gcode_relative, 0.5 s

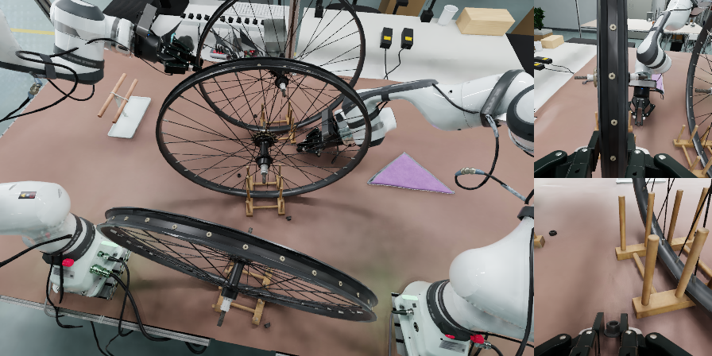R 515 -99 18, -4 81 -59, 100 6 0, 19. L 528 257 342, 15 -89 -44, -98 -18 2, 30. Camera -105 -63 839, 48 8 -87, 16 -99 0

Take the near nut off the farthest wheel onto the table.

T1 G91 G1 X0.1 Y-0.2 Z0.7 A0.0 B-0.1 C-0.2 S0.3
T2 G91 G1 X0.0 Y0.0 Z0.0 A0.0 B0.0 C0.0 S0.2
